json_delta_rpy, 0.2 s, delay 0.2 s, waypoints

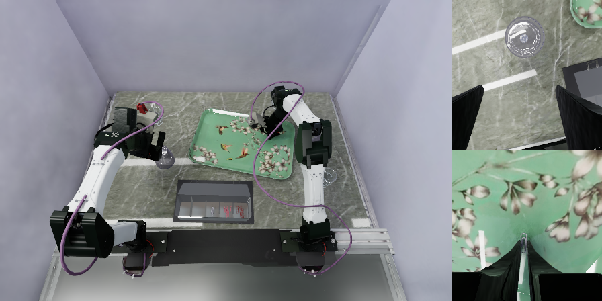R 449 -204 27, -9 39 -92, 99 15 -3, 7. L 290 276 168, 54 -16 -83, -29 -96 -1, 86. Camera -178 6 948, 52 -1 -86, -1 -100 1

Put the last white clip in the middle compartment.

{"right": {"position": {"x": -15.1, "y": 16.9, "z": 54.9}, "rotation": {"roll": 0.4, "pitch": -1.0, "yaw": -9.1}, "grip": 0.01}, "left": {"position": {"x": 0.3, "y": -0.1, "z": 0.0}, "rotation": {"roll": 0.0, "pitch": -0.2, "yaw": 0.0}}}
